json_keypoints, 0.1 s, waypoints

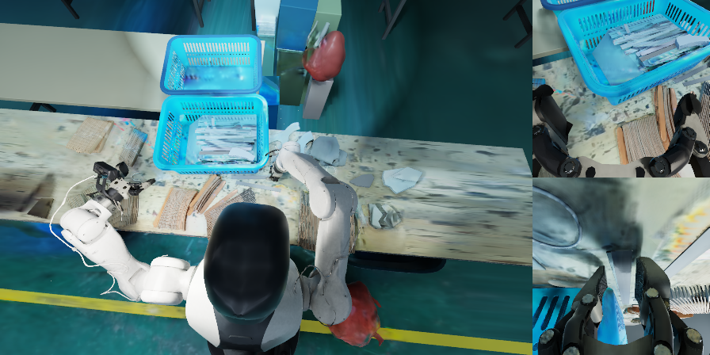R 486 -42 12, -2 30 -95, -100 -9 -1, 32. L 358 449 283, 89 -37 -27, -38 -93 4, 120. Camera 77 -45 1072, 35 2 -94, 8 -100 1
{"right": {"points": [488.5, -78.0, 126.7, 511.8, -39.4, 12.5, 460.4, -43.9, 12.2]}, "left": {"points": [251.5, 493.8, 315.3, 331.7, 384.3, 285.6, 384.5, 514.0, 280.4]}}

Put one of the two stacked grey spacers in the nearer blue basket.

{"right": {"points": [488.6, -78.6, 123.5, 511.3, -39.6, 9.4, 460.7, -43.9, 9.2]}}
